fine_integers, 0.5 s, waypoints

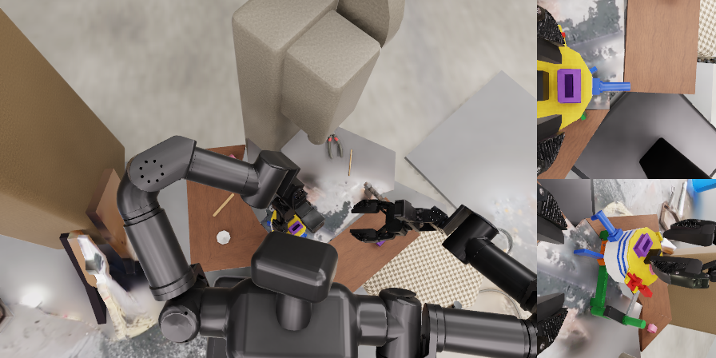R 281 -200 181, 6 82 -57, 100 -8 0, 54. L 257 -16 200, -22 -17 -96, -69 73 3, 55. Camera 20 58 1302, 32 1 -95, 6 -100 1
28080,-20004,18149,-17203,-15847,-8898,5358,25672,-1580,19952,10652,-26616,1120,5502

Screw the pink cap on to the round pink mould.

28062,-20002,18141,-17230,-15798,-8880,5469,33998,5180,21330,3795,-29270,994,5522
